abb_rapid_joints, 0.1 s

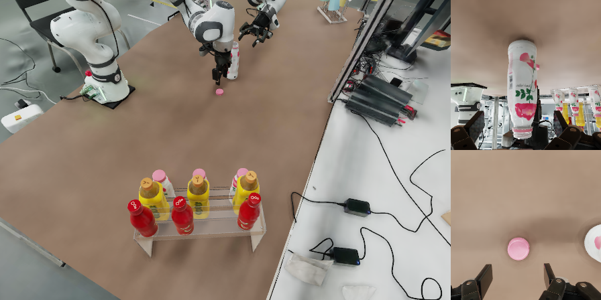R joints -18 21 48 -132 -28 145 -126, 448 -248 83, 0 0 -100, 4 100 0, 68. L joints -20 32 -16 -112 -85 129 -42, 461 2 156, -17 -89 -43, 98 -19 0, 88. Camera 855 -1139 868, -21 54 -82, 89 44 6
T_ROB_R: MoveAbsJ [-18.0,21.4,48.4,-131.8,-28.2,144.6,-125.5], vmax, fine, tool0;
T_ROB_R: g_MoveTo 67.9;
T_ROB_L: MoveAbsJ [-19.7,31.7,-16.3,-111.5,-85.2,129.2,-42.2], vmax, fine, tool0;
T_ROB_L: g_MoveTo 87.6;

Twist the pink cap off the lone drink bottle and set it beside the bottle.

T_ROB_R: MoveAbsJ [-19.7,19.8,49.8,-133.1,-26.2,144.8,-127.6], vmax, fine, tool0;
T_ROB_L: g_MoveTo 87.9;
